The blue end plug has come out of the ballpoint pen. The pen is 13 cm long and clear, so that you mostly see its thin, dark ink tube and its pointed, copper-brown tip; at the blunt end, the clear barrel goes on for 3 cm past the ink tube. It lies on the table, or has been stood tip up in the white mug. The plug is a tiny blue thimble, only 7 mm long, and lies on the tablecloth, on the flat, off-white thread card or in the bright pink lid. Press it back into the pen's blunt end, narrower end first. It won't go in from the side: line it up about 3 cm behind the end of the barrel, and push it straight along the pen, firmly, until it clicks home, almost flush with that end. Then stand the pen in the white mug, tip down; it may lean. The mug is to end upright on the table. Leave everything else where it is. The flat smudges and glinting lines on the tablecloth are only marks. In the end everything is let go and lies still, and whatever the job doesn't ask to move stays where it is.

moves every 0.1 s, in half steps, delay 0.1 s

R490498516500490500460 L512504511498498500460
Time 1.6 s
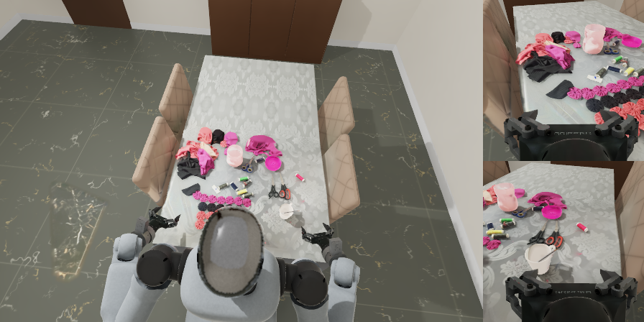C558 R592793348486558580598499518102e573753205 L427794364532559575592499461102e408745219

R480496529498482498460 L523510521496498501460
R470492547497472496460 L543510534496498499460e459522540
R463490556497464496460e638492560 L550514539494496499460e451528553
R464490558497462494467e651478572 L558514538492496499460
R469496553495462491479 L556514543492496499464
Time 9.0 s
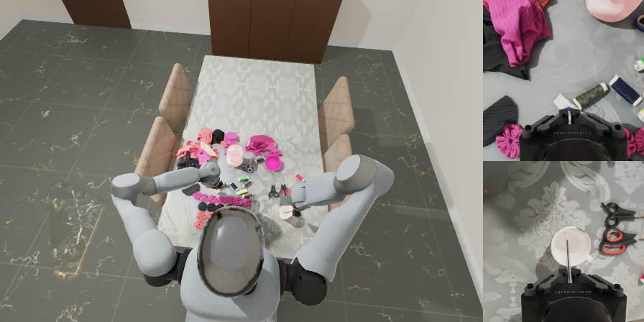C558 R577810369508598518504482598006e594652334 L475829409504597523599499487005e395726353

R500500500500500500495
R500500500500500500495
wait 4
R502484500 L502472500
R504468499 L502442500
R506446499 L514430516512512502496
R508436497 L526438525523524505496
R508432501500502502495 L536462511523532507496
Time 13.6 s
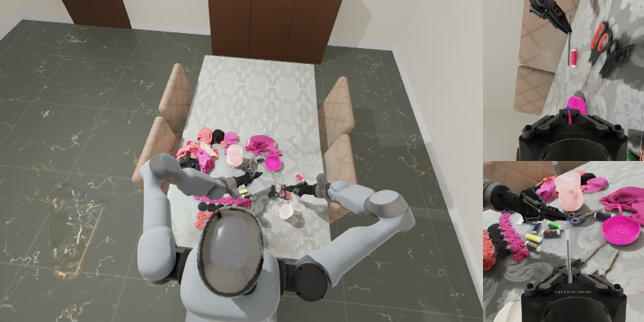C558 R567809401429561536559523578006e628691321 L540808425581532549480594471005e427709371

R499500504499502504495 L508494501504504501496
R499500506 L508494501506504501496
R499500504 L505494503
L501494506
L499496506
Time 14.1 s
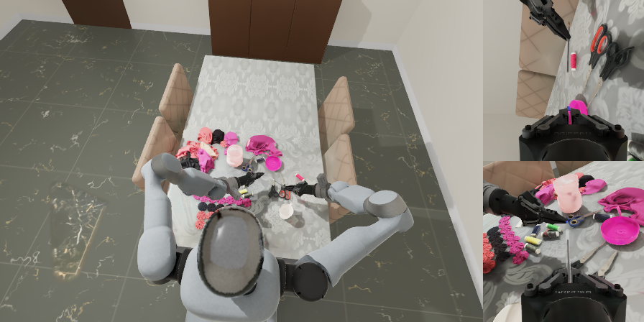C558 R567809402428560536559524577006e628692322 L542808424582532548478594474005e429710371

L499496506
L499496506
L499496504
L499496504
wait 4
L504498497
L507498495
L511498490
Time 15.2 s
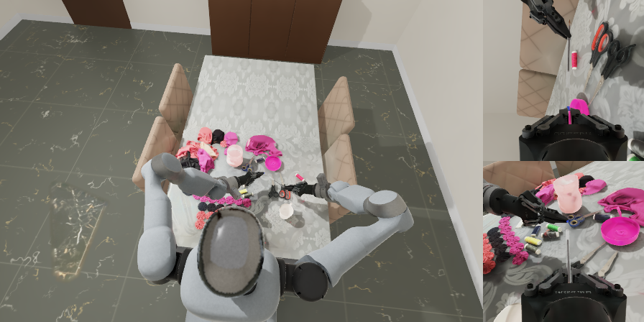C558 R567809402428559536559524577006e628692322 L542808425582531548478594475005e429709371

L511498490
L511498490
L511500492
L514500488
L511500490
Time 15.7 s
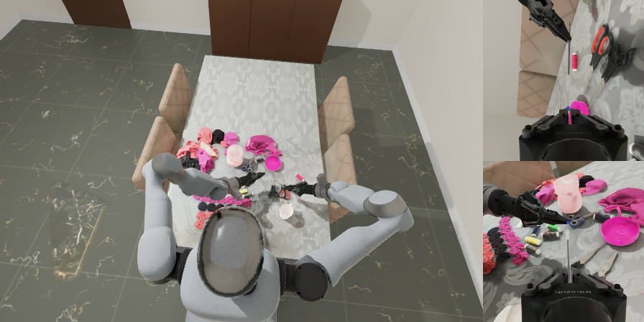C558 R567809402428559536559524577006e628692322 L543807423582532548478594476005e429710371

L511500488
L513500490e494512499
L516500486e496514499
L507502491
L509502491
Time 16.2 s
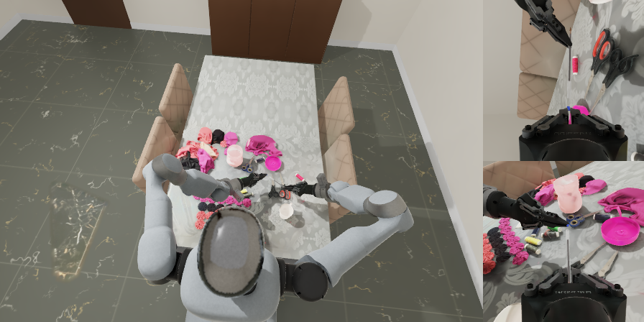C558 R567809402428559536559524577007e628692322 L546807422582531548478595476005e429711371

L511502490
L514502488
L511500490
L512500488
L516500486
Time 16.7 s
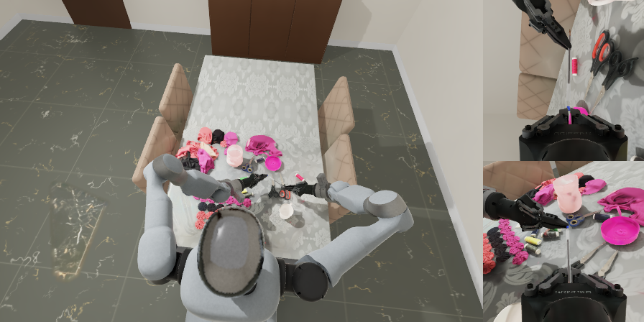C558 R567809402428560536559524577007e628692322 L547808421581531549478594476005e430712371

L516500486e498512498
L511500490e494512497
L509500491
L512500488
L516500486
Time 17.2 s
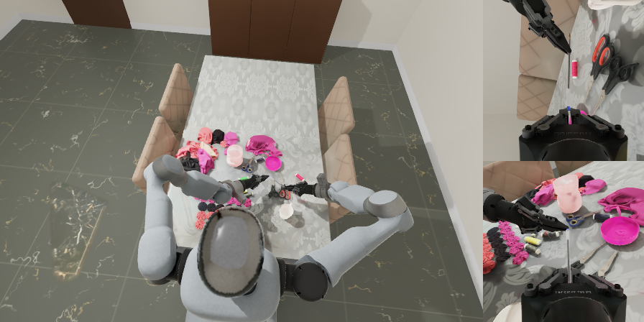C558 R567809402428560536559524577007e628692322 L548808420581531549478594476005e430713371

L516500486
L518500481
L521500479
L525500476
L523498479e498512498
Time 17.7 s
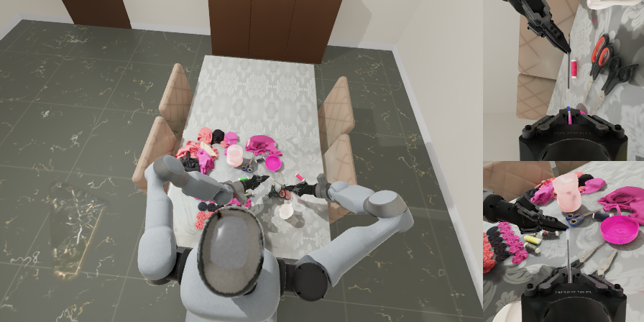C558 R568809402429560536560524577006e628692322 L549808419581532550478594476005e430714371

R496496503 L525496476497506496496e496514499
R494496503 L525494474497506496496
R494494503 L528494472
R492494503 L528494472
R492494503 L532494469497504496496
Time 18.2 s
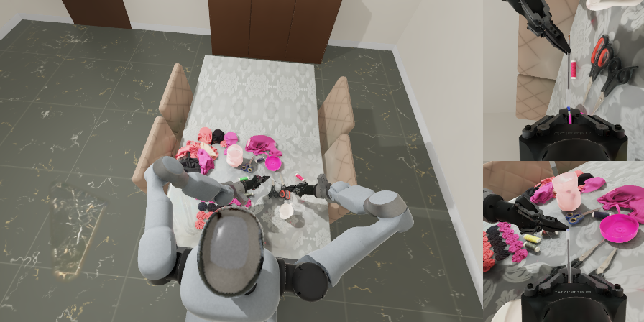C558 R568810402429560536560524576006e628692322 L550809419580532550477594476005e430715371

R492494503 L534494467497504496496
R492494503 L537494464497506496496
R491492505 L535492465497508496496
R491492505 L532494467497506496496e500514498
R491492505 L535494465497506496496e500518498
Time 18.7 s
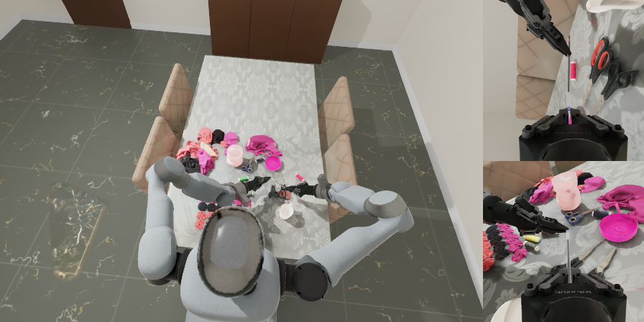C558 R569810401429561536560524576006e628692322 L551809418580532551477594476005e430716371

R489492506 L500500500500500500496
R487490506 L500500500
R489490506 L503500495
R490492503 L507502493
R490492503 L507502493
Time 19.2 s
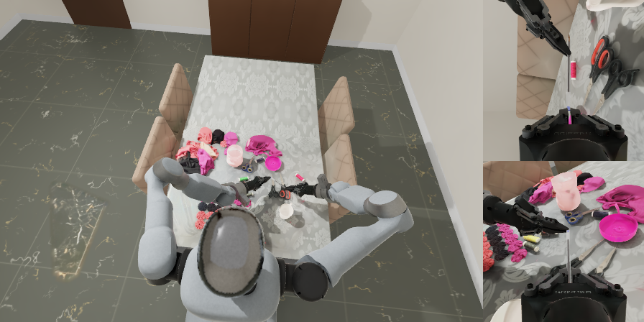C558 R568810402429560536560524576006e628692322 L551809419580532551477594476005e429717370

R492492503 L503498494
R492494501 L499496494
R492494501 L499496492498500500516
R494498501 L503500492498500500516
R498498500 L505502491498502500513
R510506501 L503502495
R512508498 L503502495
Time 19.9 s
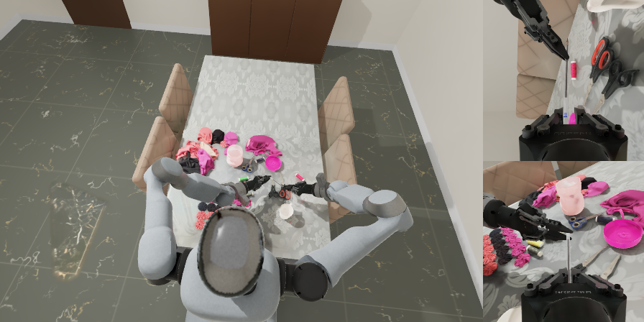C558 R566808402427559536558524578006e628692322 L551808418580532551477594476019e428717370

R510506499
R506504499
R504502499 L509500493498500498500
L516500488498502498500
L515500490
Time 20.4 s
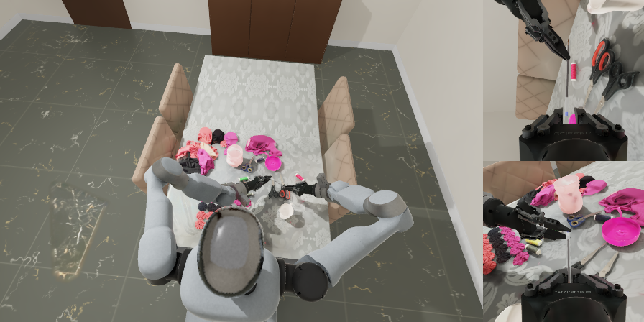C558 R567809402428559536559524577006e628692322 L552808417580533551477594475020e429717370

L513500492500502498500
L513500490498502498500
L513500490
L511500492500502498500e495514497
L511500492e494516497
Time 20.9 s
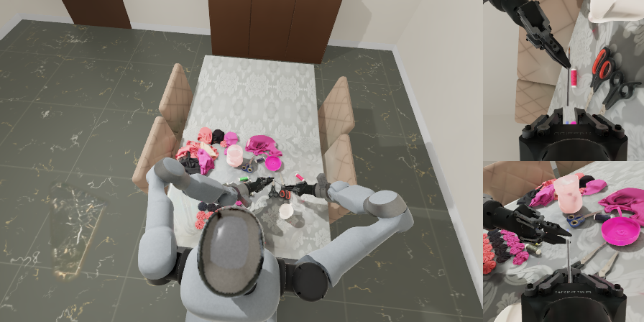C558 R567809402428559536559524577006e628692322 L555808415581532549478594475020e430718370

L504502497498500498500
L504500499
L504500499
L504502497498500498480
L504500499500502498480
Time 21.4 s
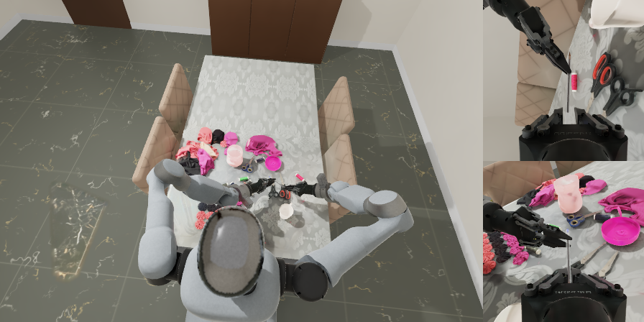C558 R567809402428559536559524577006e628692322 L557808414582532548478594474016e430720370

L500500500500500500488
L498500500500500500494
L498500500500500500494
L500500500500500500494
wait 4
R500500500500500500520
R500500500500500500520
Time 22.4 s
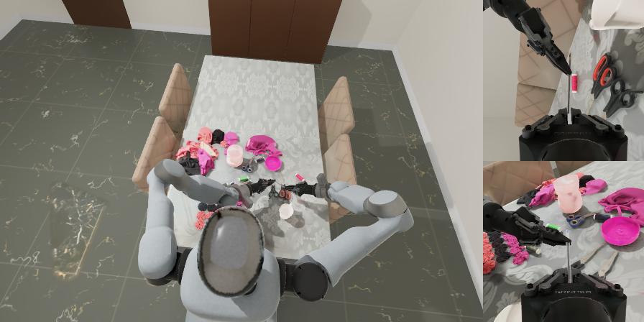C558 R567809402428559536559524577008e628692322 L557808413582532547479594474007e430720370

R500500500500500500516
R500500500500500500505
hold
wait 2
R521490489
R541478476
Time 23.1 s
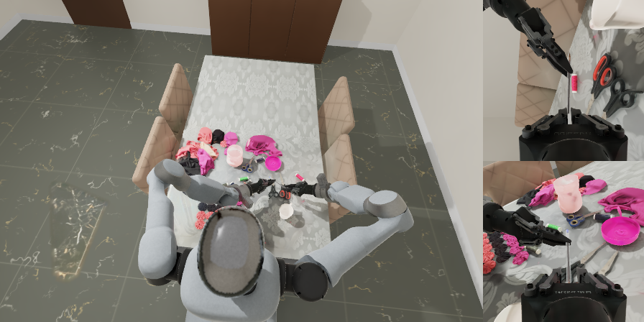C558 R567808402428559536559524577025e629692321 L557808413582532547479594474007e430720370

R560476469 L503492492504504501494
R562478469 L506486485510508503494
R562480469 L509482481513510504494
R565482471 L512480470515512506494
R567482471e525504446 L515474464519516505494e498486502
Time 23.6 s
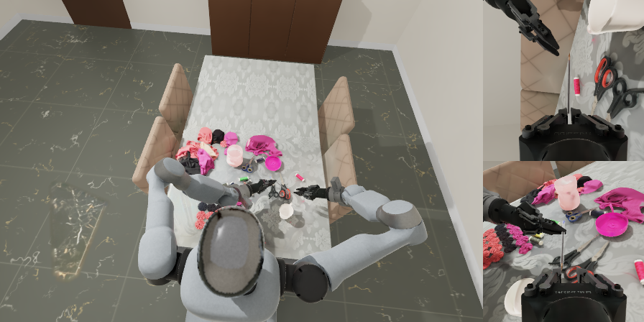C558 R582803394428559536559525577025e634689310 L558805411584530545475595483007e431717370

R569484472e523508446 L515474462519516505494e496486501
R565482477 L513470462521518507494
R561482475 L516464457527522508494
R536490485 L518468457530524510494
R514498498 L517474459530524510494
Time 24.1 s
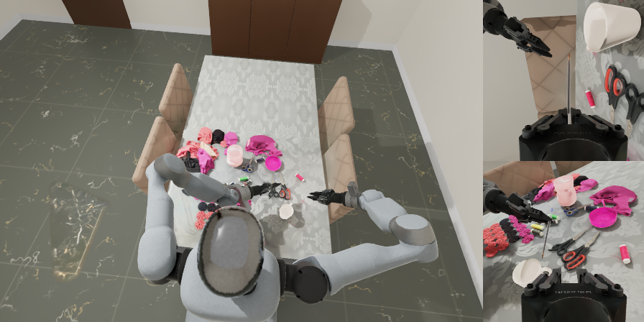C558 R597799387428559536559525577025e638690299 L562797401589527536468594509007e432710371

L514476468529524508494e504476501
L512478468527524508494e498480500
L507480477528522510494
L509478479530522510494
L509482477530522510494
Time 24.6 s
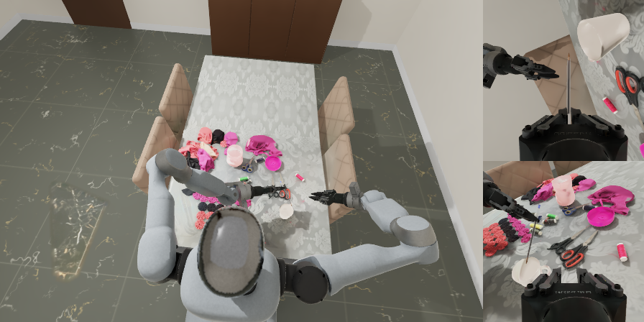C558 R598799386428559537559524577025e639690299 L565791393594526523466585541007e435702372

L509484475530524510494e500480498
L507484479530524510494e492486497
L508482485529520506494
L510480482529522508494
L507486481528522510494
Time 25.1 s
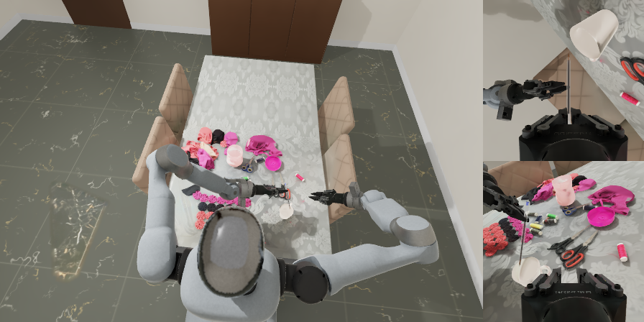C558 R598799386428559536559524577025e639690299 L568786386595529511472567569007e437695372

L505490491519514505494e484498498
L503494490515510504494e472514500
L501494494513508504494
L509486489513510504494
L507490489513510504494e492498499
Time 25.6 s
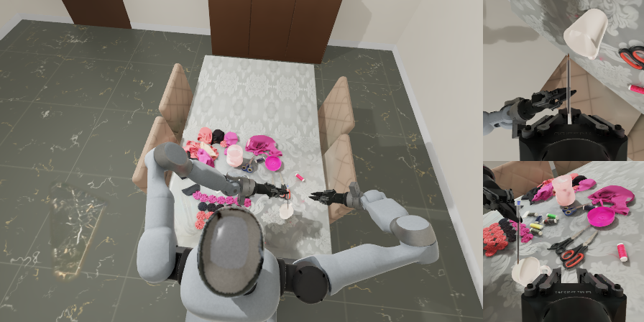C558 R597799386428559536559524577025e639690299 L569784383594533504478552582007e436691372

L503498492508506503494e480514501
L502494498506504501494
L505494491508508501494
L505492491510510503494
L503496494506506503494e490506499
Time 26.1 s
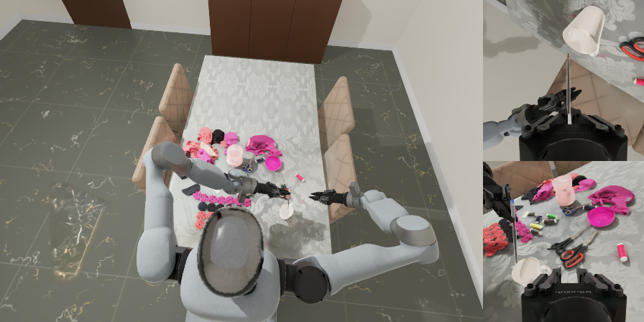C558 R597799387428559536559524577025e639690299 L570782381593536500483544588007e435690371

Le486512500
hold
hold
hold
L500522500
L500542500
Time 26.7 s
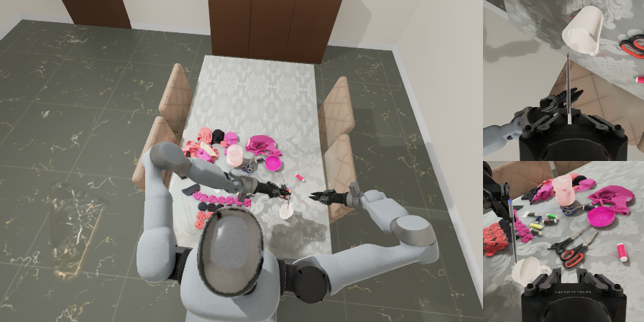C558 R597799387428559536559524577025e639690299 L570782381593536500484542589007e434692371

L500562500
L500562500e497566505
L498548502e486558502
L499534508
L503528508
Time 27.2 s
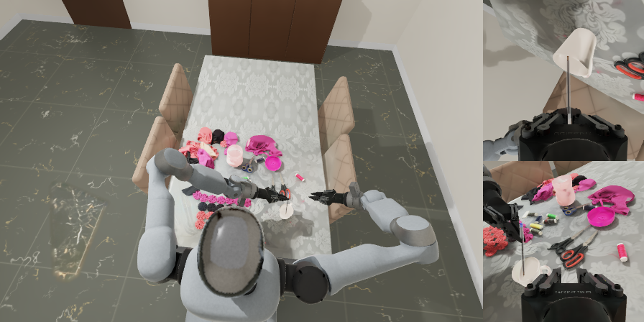C558 R597799387428559536559524577025e639690299 L570795380593537499484543589007e434704372

L502530502
L500526500e492534497
L498522500e487534496
L499514504
L501506506
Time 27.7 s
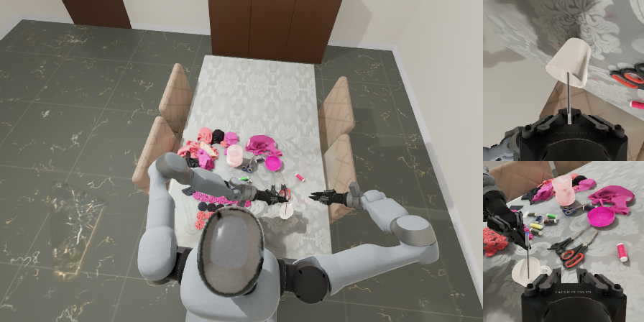C558 R597799387428559536559524577025e639690299 L570801380593537499484543589007e434710372

L501506504
L502510502
L502512500e494524497
L502512500e491526495
L499508504
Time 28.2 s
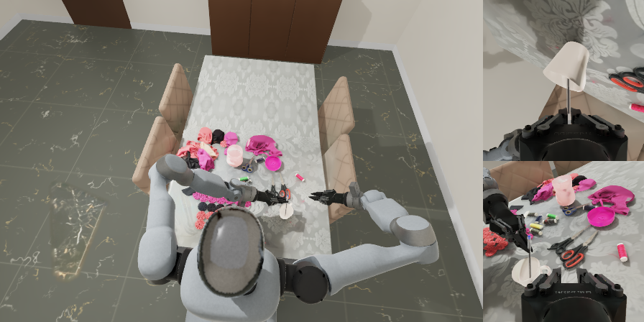C558 R597799387428559536559524577025e639690299 L570804380593537499484542589007e434713372

L499504504
L501500504
L501500504
L501500504
hold
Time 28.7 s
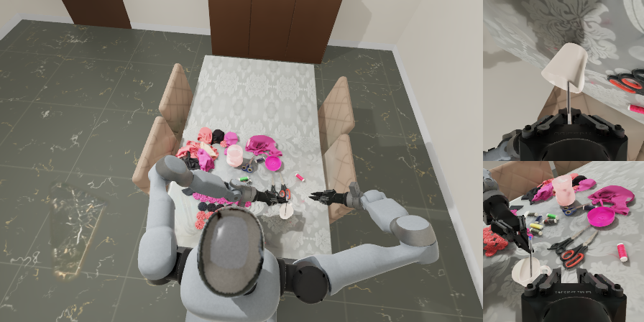C558 R597799387428559536559524577025e639690299 L570804380593537499484542589007e433715371

hold
L500500500500500500532
L500500500500500500532
L500500500500500500526
L500500500500500500509
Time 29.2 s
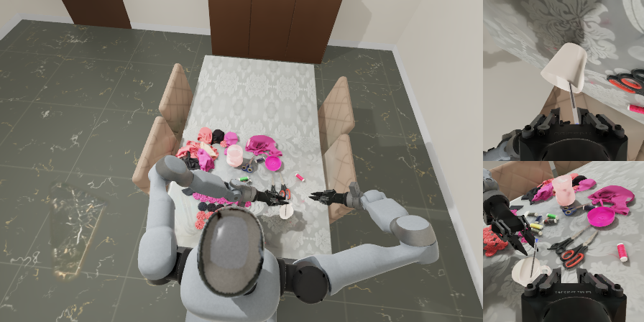C558 R597799387428559536559524577025e639690299 L570804380593537499484542589032e433715371

hold
hold
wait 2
L482494501
L466486501
L450472501
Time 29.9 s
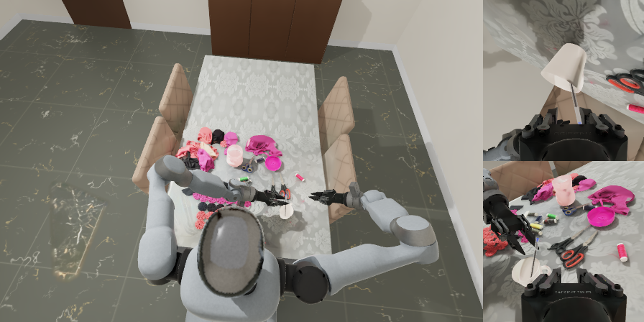C558 R597799387428559536559524577025e639690299 L568804381593537500484542589037e430714371

L443464496
L443454494
L446450491e435464481
L458454492e445472481
L469460494
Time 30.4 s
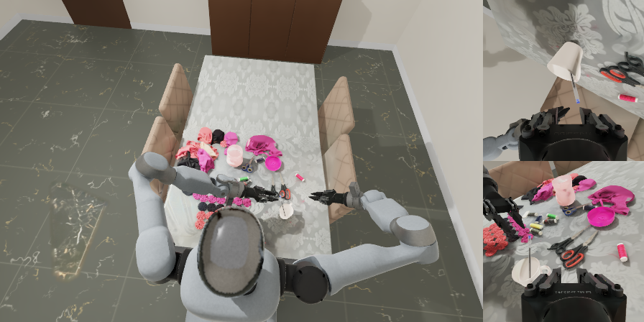C558 R597799387428559536559524577025e639690299 L555795382593537500483542589037e418706368

L487474492
L497492494
L501500494
L499500496
L499502496
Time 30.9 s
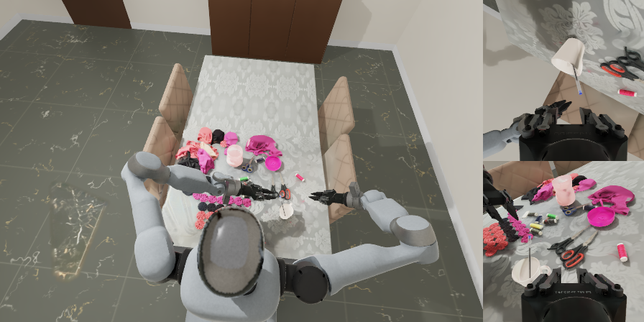C558 R597799387428559536559524577025e639690299 L551789382593536500483542589037e413703366

L499502496
hold
hold
hold
hold
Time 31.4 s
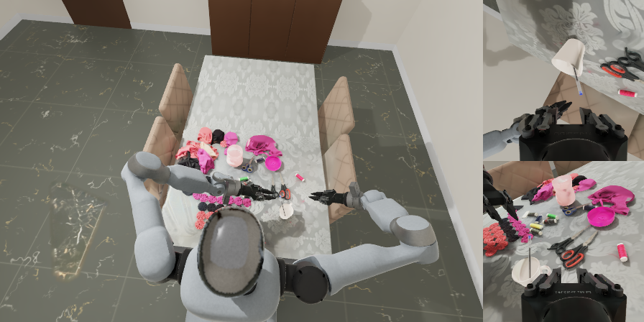C558 R597799387428559536559524577025e639690299 L551790381593536500484542589037e413703366

hold
hold
hold
hold
hold
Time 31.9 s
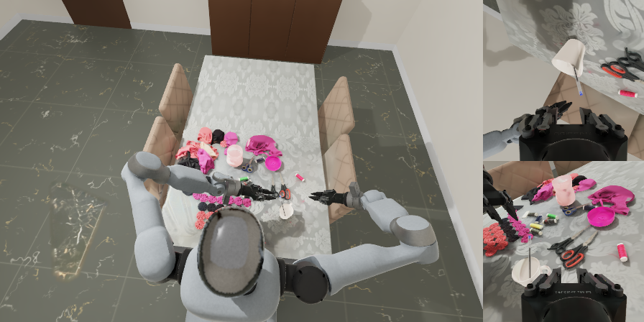C558 R597799387428559536559524577025e639690299 L551790381593536500484542589037e413703366

done
